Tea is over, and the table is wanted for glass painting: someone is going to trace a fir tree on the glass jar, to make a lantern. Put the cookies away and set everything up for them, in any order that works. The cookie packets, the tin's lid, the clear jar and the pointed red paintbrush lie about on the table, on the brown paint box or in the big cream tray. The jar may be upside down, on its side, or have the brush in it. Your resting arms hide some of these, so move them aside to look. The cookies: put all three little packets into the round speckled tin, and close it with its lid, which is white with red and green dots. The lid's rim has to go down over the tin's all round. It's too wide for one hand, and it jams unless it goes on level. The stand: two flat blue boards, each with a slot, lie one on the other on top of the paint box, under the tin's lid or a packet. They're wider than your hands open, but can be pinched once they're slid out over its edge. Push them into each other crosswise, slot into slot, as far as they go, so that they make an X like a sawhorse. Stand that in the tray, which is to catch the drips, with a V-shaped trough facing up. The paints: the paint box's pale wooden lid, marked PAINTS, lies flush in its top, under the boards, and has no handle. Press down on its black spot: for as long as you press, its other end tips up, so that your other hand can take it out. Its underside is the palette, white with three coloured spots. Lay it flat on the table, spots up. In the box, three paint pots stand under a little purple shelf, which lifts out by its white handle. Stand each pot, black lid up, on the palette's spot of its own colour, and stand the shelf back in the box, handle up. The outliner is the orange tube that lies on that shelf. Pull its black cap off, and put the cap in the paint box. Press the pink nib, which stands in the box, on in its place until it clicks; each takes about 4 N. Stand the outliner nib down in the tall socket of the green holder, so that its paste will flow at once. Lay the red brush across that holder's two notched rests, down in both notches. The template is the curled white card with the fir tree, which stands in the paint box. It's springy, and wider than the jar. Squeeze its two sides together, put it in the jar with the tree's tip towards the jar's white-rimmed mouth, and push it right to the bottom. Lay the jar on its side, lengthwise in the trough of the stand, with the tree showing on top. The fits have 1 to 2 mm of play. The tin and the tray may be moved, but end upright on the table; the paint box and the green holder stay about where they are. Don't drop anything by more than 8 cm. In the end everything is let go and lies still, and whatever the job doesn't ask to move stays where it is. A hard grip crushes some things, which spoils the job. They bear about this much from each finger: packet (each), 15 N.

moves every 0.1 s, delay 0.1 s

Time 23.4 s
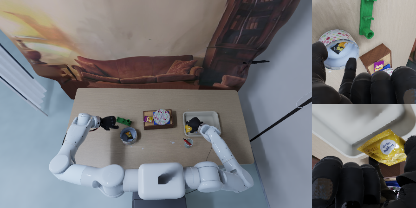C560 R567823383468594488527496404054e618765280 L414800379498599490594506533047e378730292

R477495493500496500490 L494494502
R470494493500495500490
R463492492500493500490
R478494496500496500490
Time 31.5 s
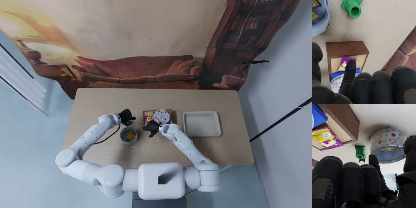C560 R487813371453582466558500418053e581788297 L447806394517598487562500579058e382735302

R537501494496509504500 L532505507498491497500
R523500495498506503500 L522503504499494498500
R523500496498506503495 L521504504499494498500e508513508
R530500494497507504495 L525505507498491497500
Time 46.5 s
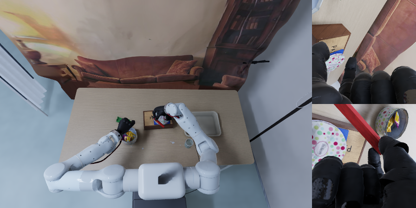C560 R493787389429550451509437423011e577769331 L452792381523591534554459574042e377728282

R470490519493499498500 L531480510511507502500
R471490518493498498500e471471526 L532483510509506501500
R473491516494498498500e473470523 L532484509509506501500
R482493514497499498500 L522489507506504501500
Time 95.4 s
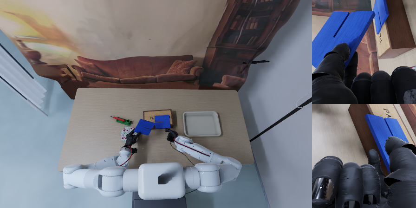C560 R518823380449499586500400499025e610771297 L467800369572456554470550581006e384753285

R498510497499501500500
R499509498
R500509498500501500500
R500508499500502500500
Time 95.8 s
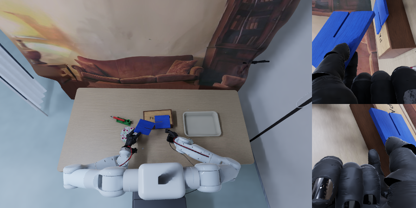C560 R518827379450499587500400499025e609772297 L467800369572456554470550581006e384753285

R499506498
R499503498
R500502499
R499502499
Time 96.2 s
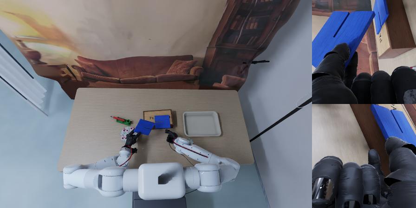C560 R518828379451499587501400500025e608772297 L467800369572456554470550581006e384753285

R499501499
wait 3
R500480500
R500459500
R495453509500498500500
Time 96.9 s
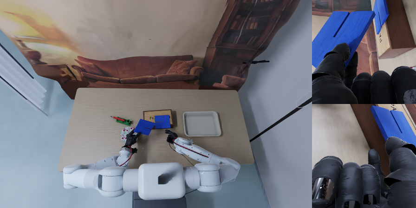C560 R518820379451502587500400502025e608772299 L467800369572456554470550581006e384753285

R491460517499497499500
R488475527498497498500
R484486533498497498500
R488493530498498498500
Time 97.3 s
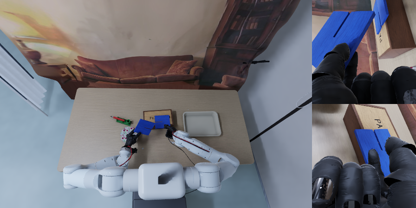C560 R513812386448506585497400505025e605771305 L467800369572456554470550581006e384753285

R488495530497497498507
R487498533496496497507
R487497534497497497500
R487497533496498497500
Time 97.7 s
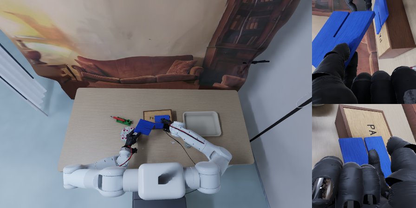C560 R507811398444513582493401510028e596772316 L467800369572456554470550581006e384753285

R486498532496497497500
R488497531497497498500
R493499520
R494499516498499499506
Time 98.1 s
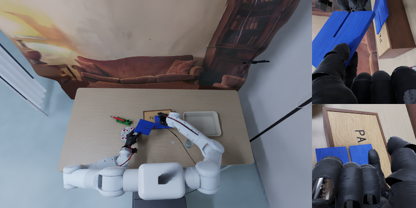C560 R503811409442518579489402515028e587770325 L467800369572456554470550581006e384753285

R493499515498498498506
R494497516499498498500
R495499513
R495499510498499500500
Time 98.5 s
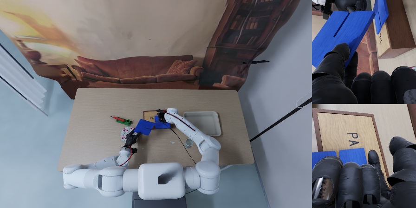C560 R500811414440521577487402517033e582768330 L467800369572456554470550581006e384753285

R496499508
R497498509
R497498508499499499500e496491509
R496498508e496490510
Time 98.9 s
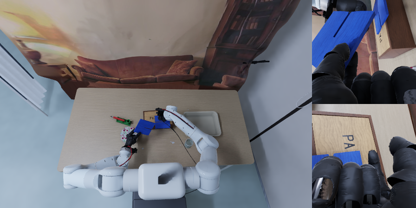C560 R498811416440524576486403519033e580767332 L467800369572456554470550581006e384753285

R497498507
R498499503
hold
R499498501
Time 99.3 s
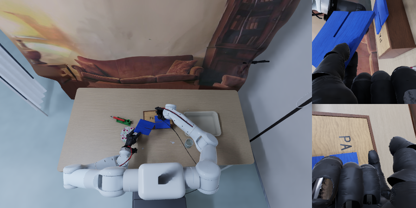C560 R498811418440524576485403519033e579765334 L467800369572456554470550581006e384753285

hold
hold
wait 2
R501511500
R501522500
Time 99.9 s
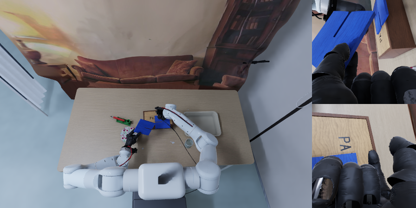C560 R497811419439523576486403518033e578765334 L467800369572456554470550581006e384753285

R502525499
R501521499
R501511495
R502505489
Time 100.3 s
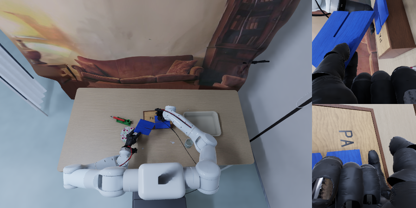C560 R498819418439524576485403519033e578767333 L467800369572456554470550581006e384753285

R501501487
R501501487
R501491494
R501480500
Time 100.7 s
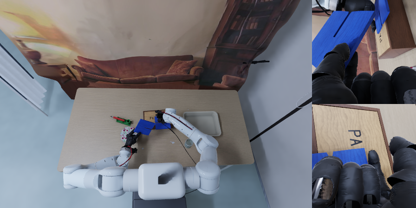C560 R498818414439524576485403519033e581768330 L467800369572456554470550581006e384753285

R508483490503500501500
R515491477505502503500
R517502469504503503500
R515500467505502504495
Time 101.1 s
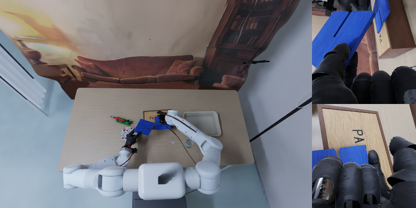C560 R503814407441519578489402515033e589769325 L467800369572456554470550581006e384753285

R516499467505502504495
R516501468504502503500
R515500468505502504500
R516500467505503504500
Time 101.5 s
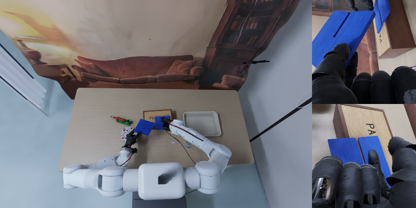C560 R510813395442509581495400507031e601770314 L467800369572456554470550581006e384753285

R516501467504502503500
R514505468504502503494e520499467
R514509469504503503494e517499467
R509509478502503502500
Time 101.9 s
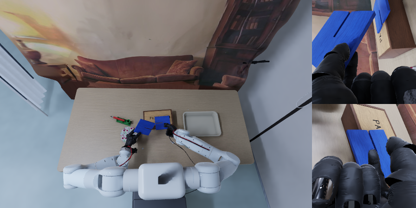C560 R516815383446500584500400500025e609769303 L467800369572456554470550581006e384753285

R504514488
R501518493500502500500
R502521493
R500514495499502500500
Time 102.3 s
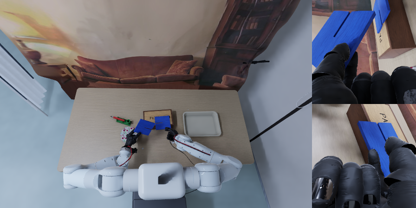C560 R517821380448500585500400500025e610770298 L467800369572456554470550581006e384753285

R501511497
R500511498500502500500
R501511499
R500510498
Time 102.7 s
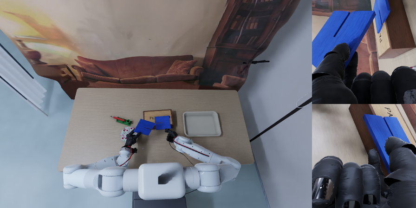C560 R517824379449500586500400500025e609771297 L467800369572456554470550581006e384753285

R501509499500502500500
R500508499
R500508499
R501506499
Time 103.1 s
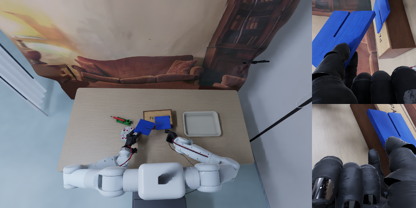C560 R517827379451500587500400500025e608773297 L467800369572456554470550581006e384753285

R501504499
hold
hold
hold
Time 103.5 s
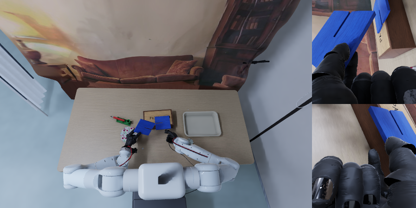C560 R517828379451500587500400500025e607773297 L467800369572456554470550581006e384753285

R501501506500502500500
R501500512
R501499517
R502499519501502500500
R501499518
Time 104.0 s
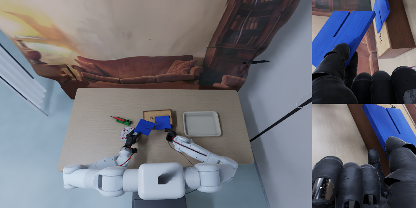C560 R517829384453500588500400500025e606774299 L467800369572456554470550581006e384753285

R501499517
R501498511500501500476
R501498505500501500476
hold
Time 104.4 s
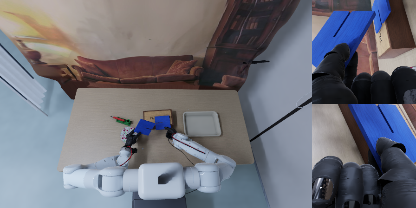C560 R517829388454500589501400500007e604775301 L467800369572456554470550581006e384753285

hold
hold
R501490494
R502482486
R501477481
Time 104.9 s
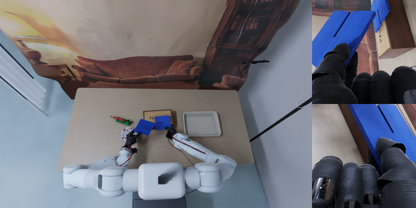C560 R518825386454500589500400500007e605774300 L467800369572456554470550581006e384753285

R500478480
R499486488
R499495496
hold
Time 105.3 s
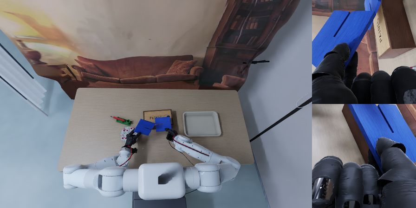C560 R518820381454500589501400500007e609771298 L467800369572456554470550581006e384753286

hold
R500487493495500504497 L508500500
R500475487491499507497 L515500501
R499470488493499507497 L517499501
R499481492491499509497 L509499501
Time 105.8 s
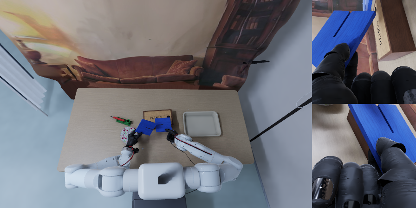C560 R518812376453507588510401513007e612768298 L471800369572456554470550581006e385755286

R499490493488498511497 L503499500
R501495496487499511497
R502498497487499511497
R502499497488499511497
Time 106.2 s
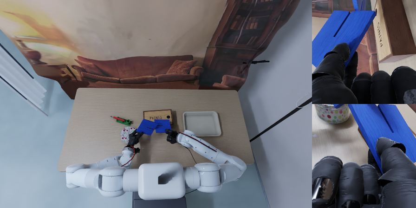C560 R517810373449515585524408531007e614765297 L471800369572456554470550581006e386756287

R503499497487499511497
R502500496487499512497
R503500498487499511497
R502501495490500508497
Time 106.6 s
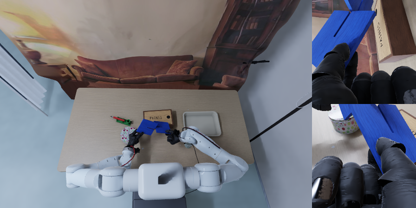C560 R517810371444523579537421549007e616764297 L472800369572456554470550581006e386756287

R502501495494500505497
R500501492496500504497
R501501493496500503497
R500500492496499503497
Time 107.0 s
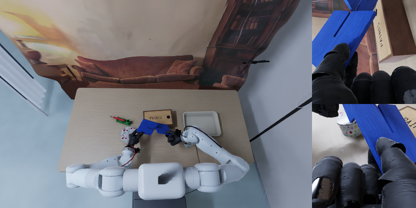C560 R517810368443526578542428555007e617763296 L472800369572456554470550581006e386756287

R500500493496499503497
R500501495497500503497
R501501498
hold
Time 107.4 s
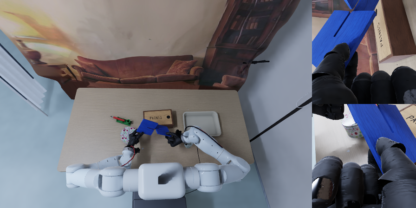C560 R517810366441527576544431558007e617763295 L472800369572456554470550581006e386756287

hold
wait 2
R499500499498499501497 L500501500500499499498
R498500499496498502497 L500501500499498499498
R498500501496497502497 L499502499498497498498
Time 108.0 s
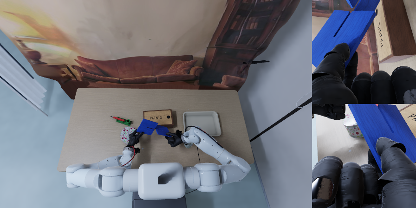C560 R517810366440528575544434561006e617763296 L472800369571456555470551581006e386757287

R498500501496497502497 L499502499498497498498
R497499501 L502502499
R496498501 L504503500
R495496500 L505504500
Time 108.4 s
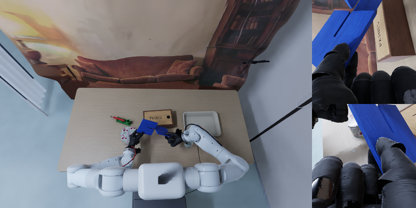C560 R516810366437530572544437564006e616763297 L472800369569455557469552579006e387758287

R494496500 L504504500
R492495500 L505505500
R492495501 L506505500
R494496500 L503504499
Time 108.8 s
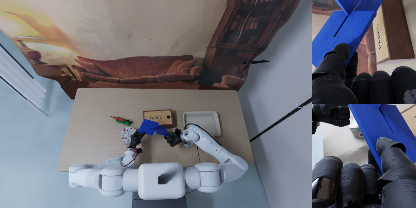C560 R514809366437530572544437564006e615765298 L475802369569455557469552579006e388760287

R494496500501499501497e495507499 L503504499
R493496500e494508500 L504505500499500501498
R494496501 L505504500
R494496501501499500497 L505504500
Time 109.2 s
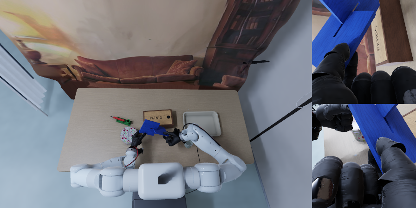C560 R512808366437529572544437564006e613766298 L476803369570456557469553579006e390762288

R493495501 L506504500500500501498
R494496501 L504504501
R494496500501499501497 L504504501
R493495500 L505504500
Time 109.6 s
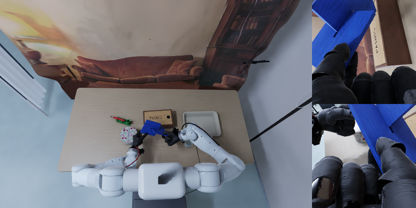C560 R510806366436528571544437564006e612767299 L479804369570457556469552579006e391764289

R493495500 L504503500500500501498
R493495501 L504504500
R493495501 L505505500
R494495500e494507500 L506504500
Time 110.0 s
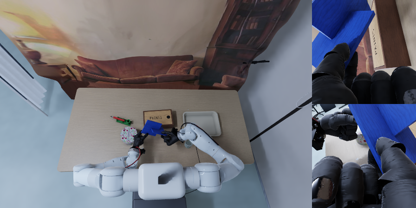C560 R508805367436528571544437564006e611768300 L481806369571457556468552579006e392765289

R494496500e493507499 L505504500
R493496500 L505504499
R494496500 L504504499
R494495500 L505504499
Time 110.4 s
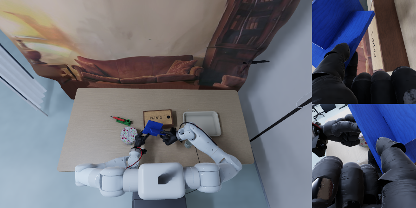C560 R506804366435528571544437564006e609770300 L483807369571457556468552579006e394767290

R493495500 L506505499
R493495500 L505505499
R493495500 L505505499
R493495500 L505505499
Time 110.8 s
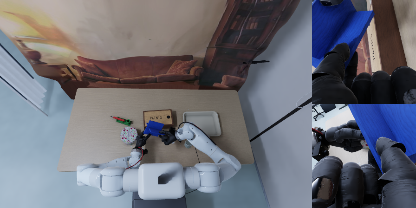C560 R504803367436528571544437564006e608771301 L485808369571457556468552579006e395769290

R494495499 L505504499
R496497499 L502503500
R498498500 L500502500
hold
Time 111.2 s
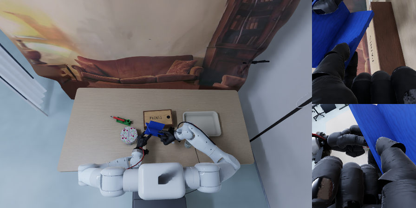C560 R502802366435528571544437564006e607771302 L486809369571457556468552579006e396770290

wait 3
L500501499499500500514
R500499500 L500501499500500500512
R501500500 L500501499500500500518
L500501499500500500514
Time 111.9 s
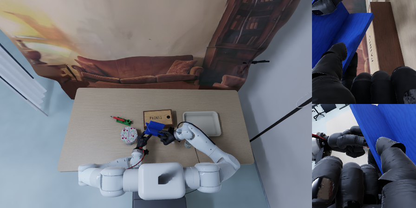C560 R502801366435527571544437564006e607771302 L486809369571458556468552579018e397770290

R504496505 L500500499500500500507
R507491509
R510488513
R510488513
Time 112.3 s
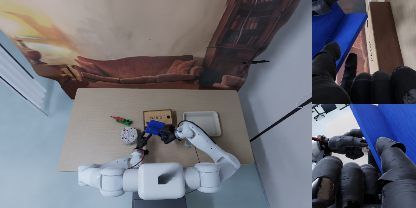C560 R504798369435527571544437564006e608770303 L486810369571458556468552579024e397770290

R510488512
R510488512
R519496516504500496497
R528504520508499493497
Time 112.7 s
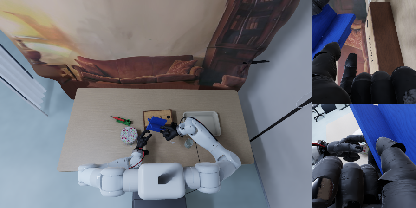C560 R508794374435527571542435563006e609768305 L486809368571458556468552579024e397770290

R532509521509500491497
R532509519507499491497
R532509517506497491497e511484504
R533511519506497491497e510484505
